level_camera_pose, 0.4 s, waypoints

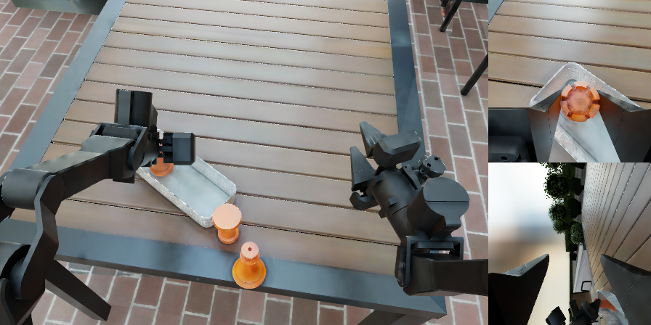R 199 527 396, -32 0 95, 0 100 0, 65. L -187 651 474, 0 77 64, 100 0 -1, 37. Camera 728, 0 83 55, 100 0 0
R550632349468500595500600500065 L453663368500577564600500499037

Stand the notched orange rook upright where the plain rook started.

L453643368501577564600500499026
